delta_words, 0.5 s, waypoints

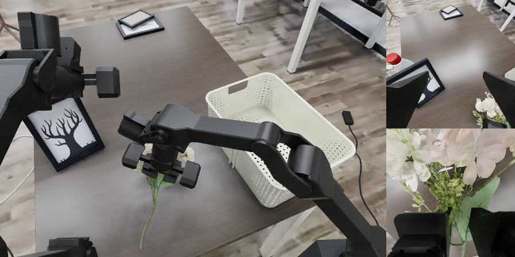R -94 619 348, -19 98 7, 95 20 -25, 13. L -248 395 465, -1 67 75, 100 0 2, 86. Camera 682, -1 77 64, 100 1 0

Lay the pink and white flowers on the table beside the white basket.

R left 11 down 42 away 3 tipnear 2 tipright 2 close 13 L right 0
